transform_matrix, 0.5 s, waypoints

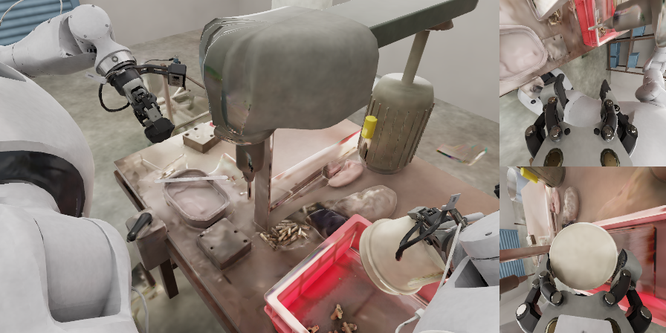R 451 -466 252, 61 33 -72, -15 -84 -51, 112. L 305 45 294, 3 -78 -63, -28 -61 74, 62. Camera 13 -484 687, 55 53 -64, 69 -72 0
right matrix: 0.779 -0.152 0.608 0.451 -0.422 -0.844 0.330 -0.466 0.463 -0.514 -0.722 0.252; gripper: 0.112
left matrix: 0.959 -0.280 0.035 0.305 -0.151 -0.613 -0.776 0.045 0.238 0.739 -0.630 0.294; gripper: 0.062

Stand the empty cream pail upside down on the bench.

right matrix: 0.755 -0.219 0.618 0.526 -0.360 -0.926 0.111 -0.461 0.548 -0.306 -0.779 0.270; gripper: 0.101
left matrix: 0.959 -0.280 0.035 0.305 -0.150 -0.612 -0.777 0.045 0.239 0.740 -0.629 0.294
